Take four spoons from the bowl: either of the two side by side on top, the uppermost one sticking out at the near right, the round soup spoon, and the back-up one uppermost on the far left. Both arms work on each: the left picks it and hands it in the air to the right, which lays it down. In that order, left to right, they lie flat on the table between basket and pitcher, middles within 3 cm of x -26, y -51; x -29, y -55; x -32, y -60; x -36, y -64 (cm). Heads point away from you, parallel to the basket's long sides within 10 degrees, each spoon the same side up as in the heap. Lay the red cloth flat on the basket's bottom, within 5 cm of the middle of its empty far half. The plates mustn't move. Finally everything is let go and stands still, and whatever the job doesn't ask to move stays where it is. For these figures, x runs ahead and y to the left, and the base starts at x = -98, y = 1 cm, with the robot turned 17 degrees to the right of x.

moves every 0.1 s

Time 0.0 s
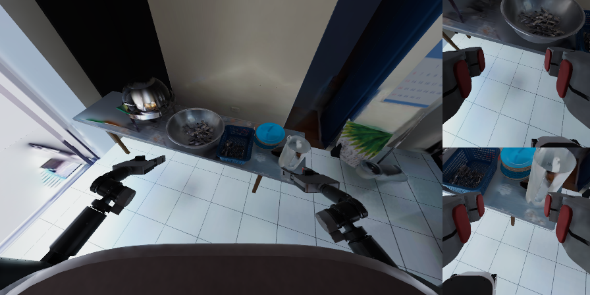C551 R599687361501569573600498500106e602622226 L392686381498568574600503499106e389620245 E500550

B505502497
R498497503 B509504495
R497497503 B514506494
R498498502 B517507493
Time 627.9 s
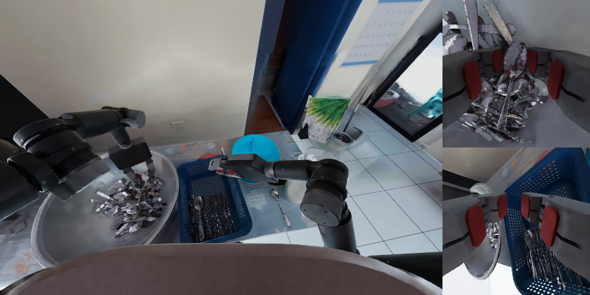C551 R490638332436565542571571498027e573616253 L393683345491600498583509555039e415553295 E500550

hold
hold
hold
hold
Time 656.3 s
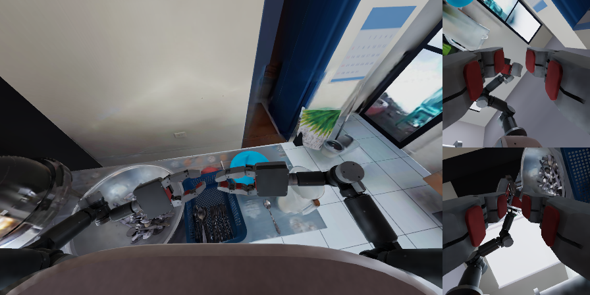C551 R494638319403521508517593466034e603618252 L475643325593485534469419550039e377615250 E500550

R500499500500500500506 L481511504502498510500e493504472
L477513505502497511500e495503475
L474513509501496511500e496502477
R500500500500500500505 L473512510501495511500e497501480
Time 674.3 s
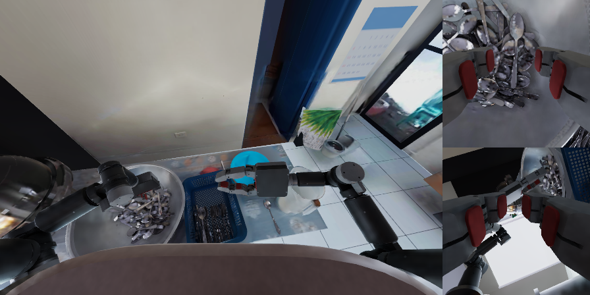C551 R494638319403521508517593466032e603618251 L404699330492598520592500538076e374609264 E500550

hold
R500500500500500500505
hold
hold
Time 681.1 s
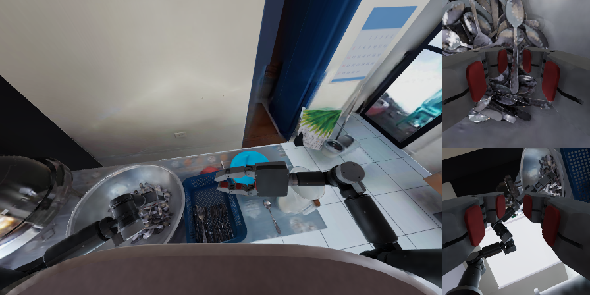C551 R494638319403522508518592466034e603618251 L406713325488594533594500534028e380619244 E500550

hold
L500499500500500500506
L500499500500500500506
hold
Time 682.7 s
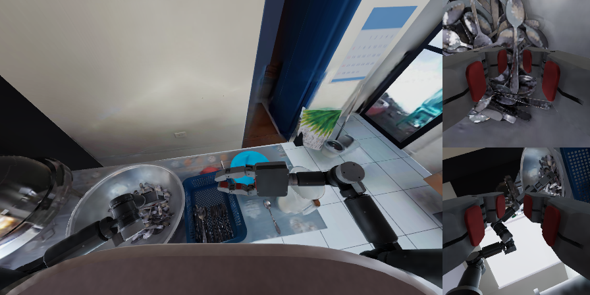C551 R494638319403522508518592466037e603618251 L406713325488594533594500534034e380619244 E500550

hold
hold
R500500500500500500507 L500500500500500500509
hold
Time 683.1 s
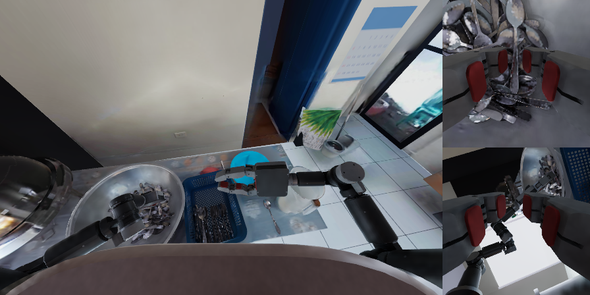C551 R494638319403522508518592466035e603618251 L406713325488594533594500534032e380619244 E500550

hold
R500499500500500500507 L500499500500500500507
hold
hold
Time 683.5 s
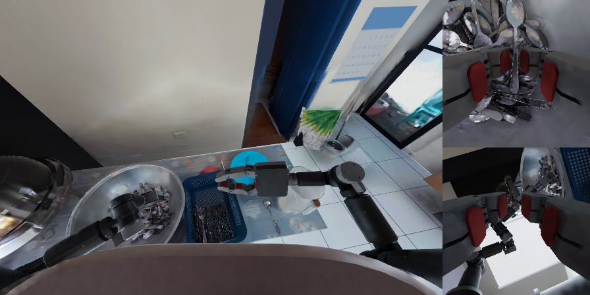C551 R494638319403522508518592466033e603618251 L406713325488594533594500534027e380619244 E500550

R500500500500500500505 L500500500500500500506
L500500500500500500505
hold
hold
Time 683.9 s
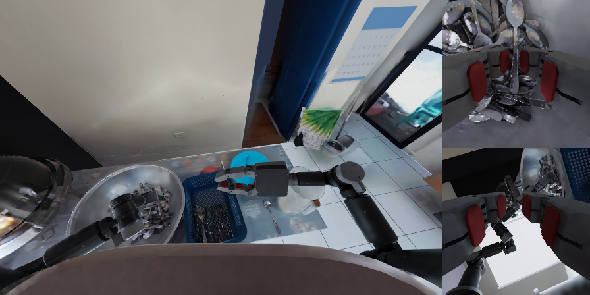C551 R494638319403522508518592466033e603618251 L406713325488594533594500534024e380619244 E500550

L501499500500500500508
L500500500
L500502500
R500499500500500500505 L500502500500500500506
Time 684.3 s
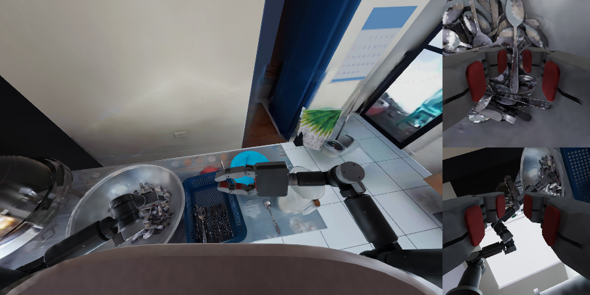C551 R494638319403522508518592466036e603618251 L406714325488594533594500534032e380619244 E500550

L500502500
hold
L500502500
R501500500500500500506 L500502500500500500507
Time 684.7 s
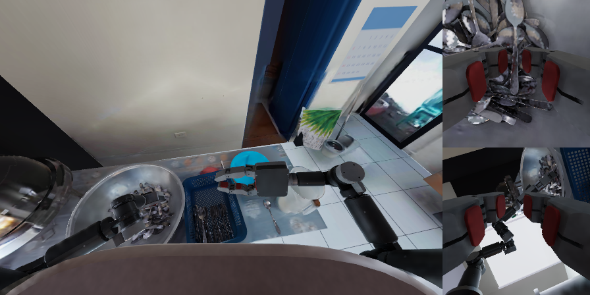C551 R494638319403522508518592466036e603618251 L406715326488594533594500534031e380619244 E500550

L500502500
L500502500
R500499500500500500505 L500502500500500500505
L500502500
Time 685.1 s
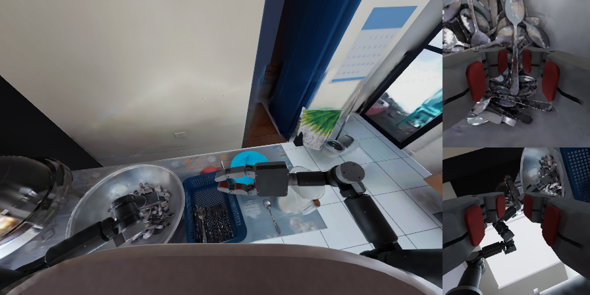C551 R494639319403522508518592466035e603618251 L406716326488594533594500534030e380620244 E500550

L500502500
hold
R500500500500500500505 L500501500499500500507
L500502500
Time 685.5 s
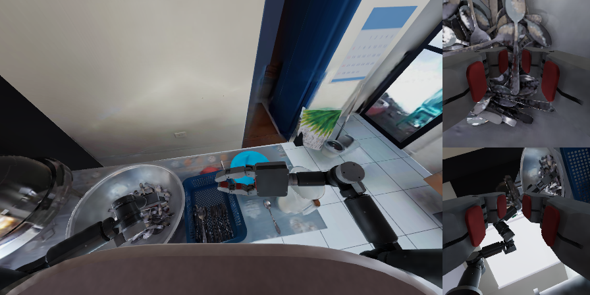C551 R494639319403522508518592466032e603618251 L406717325488594532594501534025e381620244 E500550

L500502501
R500499500500500500505 L500502500500500500506
L500502500
L500502500
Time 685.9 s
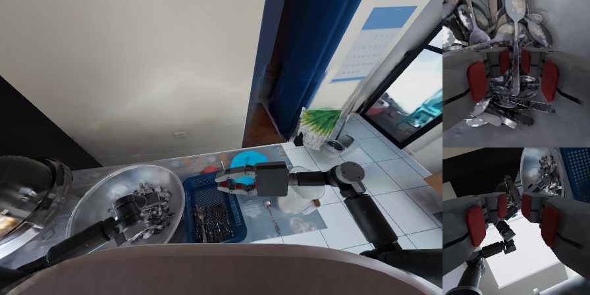C551 R494639319403522508518592466030e603618251 L406718325488594532594501534027e381619245 E500550

R500500500500500500505
L500501500500500500508
L501502500
L500502500
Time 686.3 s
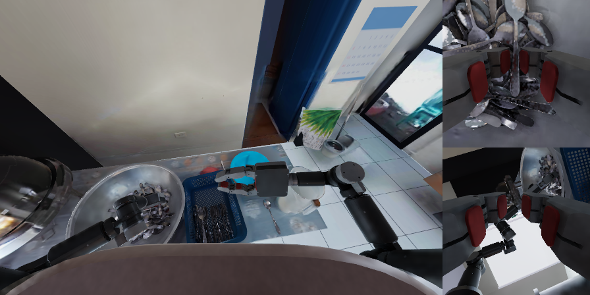C551 R494639319403522508518592466034e603618251 L406719325488594532594501534025e381620245 E500550

L500501500500500500505
L500501500500500500505
L500501500
R500499500500500500505 L500502500
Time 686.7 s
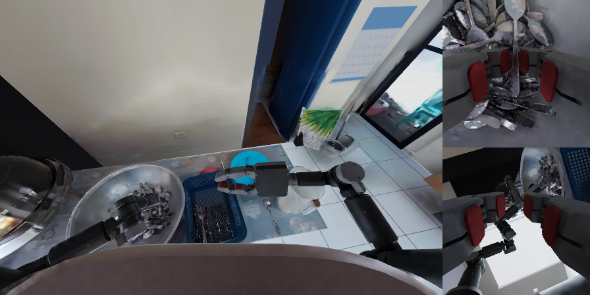C551 R494639319403522508518592466036e603618251 L406719325488594532594501534027e381620245 E500550

L500501500500500500508
L500501500
L500502500
L500502500500500500506
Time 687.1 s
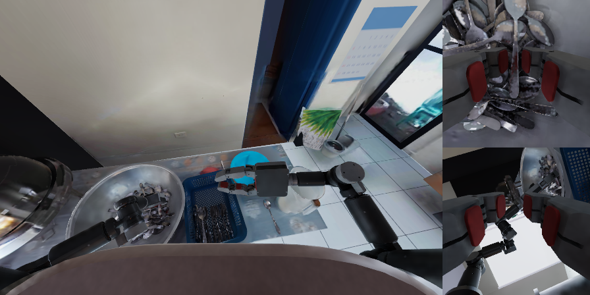C551 R494639319403522508518592466033e603618251 L406720325488594532594501533030e381620245 E500550

hold
L500501500
L500502500
L500502500500500500505
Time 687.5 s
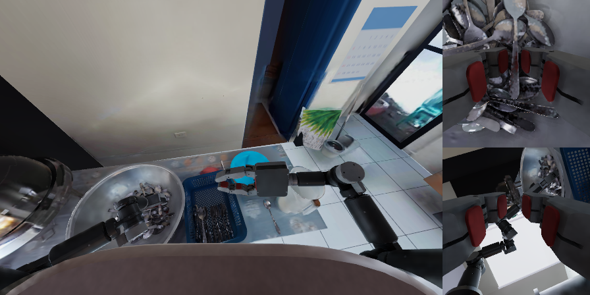C551 R494639319403522508518592466032e603618251 L406721326488594532594500533028e381620245 E500550

hold
R500500500500500500505
hold
hold
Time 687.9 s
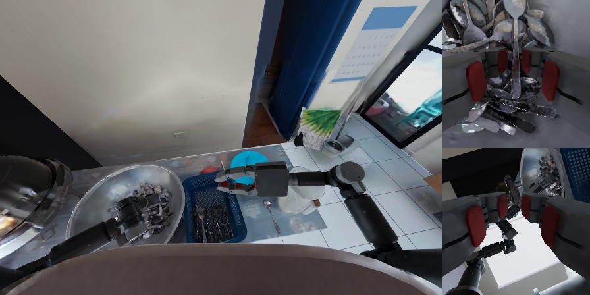C551 R494639319403522508518592466033e603618251 L406721326488594532594500533027e381620245 E500550

R500500500500500500507
hold
hold
hold
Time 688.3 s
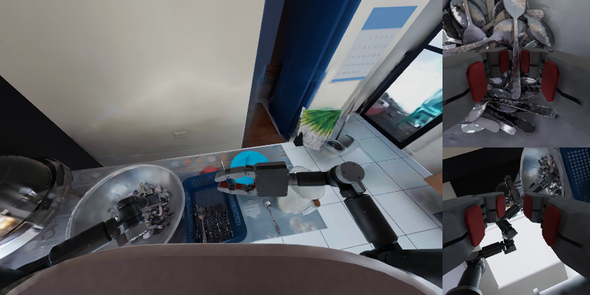C551 R494639319403522508518592466036e603618251 L406721326488594532594500533027e381620245 E500550

hold
hold
hold
hold
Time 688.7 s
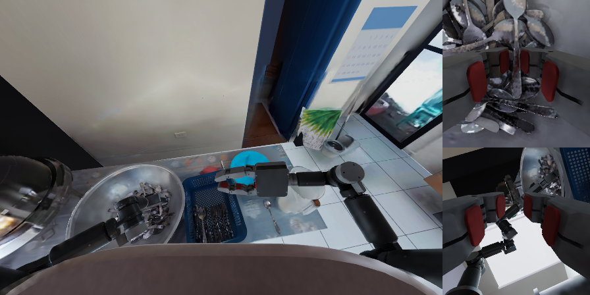C551 R494639319403522508518592466034e603618251 L406721326489594532594500533027e381620245 E500550

L500500500500500500506
hold
R500499500500500500505
hold
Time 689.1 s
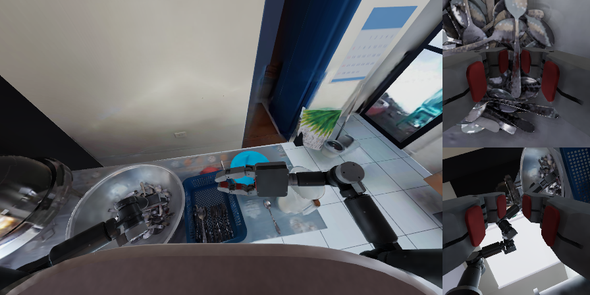C551 R494639319403522508518592466031e603618251 L406721326488594532594500533028e381620245 E500550

hold
R500499500500500500507
hold
hold
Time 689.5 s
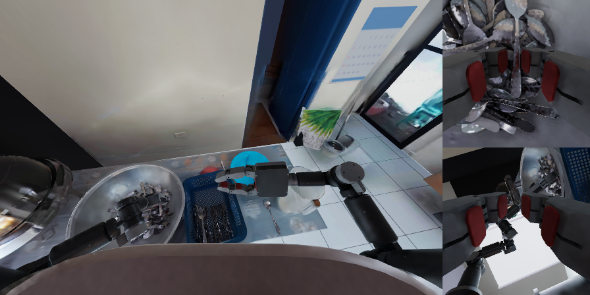C551 R494639319403522508518592466033e603618251 L406721326488594532594500533028e381620245 E500550

R500500500500500500506
hold
hold
hold
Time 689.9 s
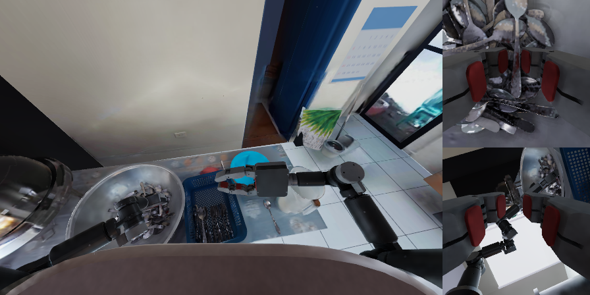C551 R494639319403522508518592466035e603618251 L406721326488594532594500533028e381620245 E500550

hold
hold
hold
hold
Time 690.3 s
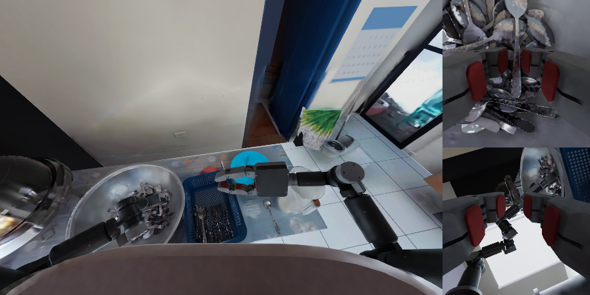C551 R494639319403522508518592466035e603618251 L406721326488594532594500533028e381620245 E500550

hold
hold
R500499500500500500508
hold
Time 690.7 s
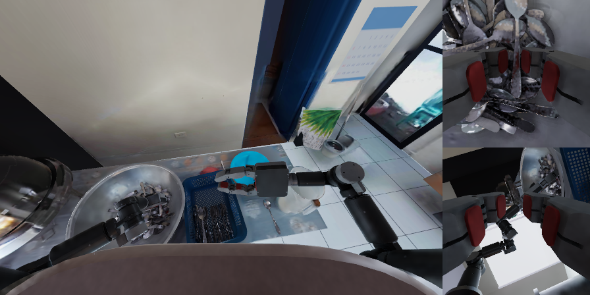C551 R494639319403522508518592466032e603618251 L406721326488594532594500533028e381620245 E500550

hold
R500500500500500500507
hold
hold
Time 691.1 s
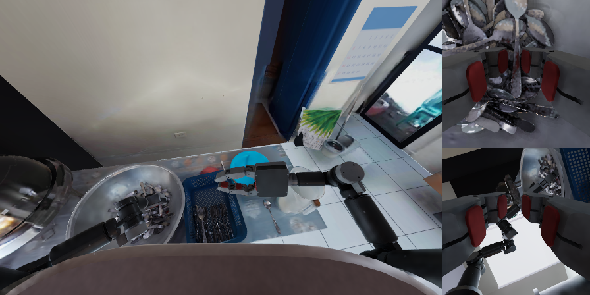C551 R494639319403522508518592466033e603618251 L406721326488594532594500533028e381620245 E500550

hold
hold
hold
hold
